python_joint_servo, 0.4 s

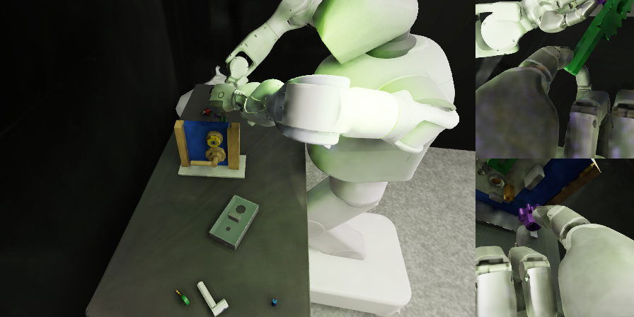R joints 110 -48 -51 83 43 10 -24, 491 -180 151, 12 98 -16, 4 16 99, 13, tips -47 -80 195, -45 -101 195, -29 -73 101, -9 -76 96, 11 -84 87. L joints 123 -24 -39 108 -35 -35 -21, 458 -94 278, 10 -69 -72, 99 8 7, 13, tips -41 85 192, -42 107 192, -23 80 98, -2 81 92, 15 86 84. Camera 364 727 826, 4 -70 -72, -100 -5 0
right.servo_j([1.921, -0.846, -0.894, 1.451, 0.744, 0.179, -0.422])
right.gripper.move(0.013)
right.move_thumb(-0.047, -0.080, 0.195)
right.move_index(-0.045, -0.101, 0.195)
right.move_middle(-0.029, -0.073, 0.101)
right.move_ring(-0.009, -0.076, 0.096)
right.move_little(0.011, -0.084, 0.087)
left.servo_j([2.139, -0.425, -0.679, 1.879, -0.608, -0.611, -0.364])
left.gripper.move(0.013)
left.move_thumb(-0.041, 0.085, 0.192)
left.move_index(-0.042, 0.107, 0.192)
left.move_middle(-0.023, 0.080, 0.098)
left.move_ring(-0.002, 0.081, 0.092)
left.move_little(0.015, 0.086, 0.084)

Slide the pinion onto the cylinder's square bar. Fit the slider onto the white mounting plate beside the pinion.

right.servo_j([1.932, -0.821, -0.929, 1.465, 0.828, 0.193, -0.399])
right.gripper.move(0.000)
left.servo_j([2.113, -0.389, -0.695, 1.865, -0.605, -0.649, -0.390])
left.gripper.move(0.000)
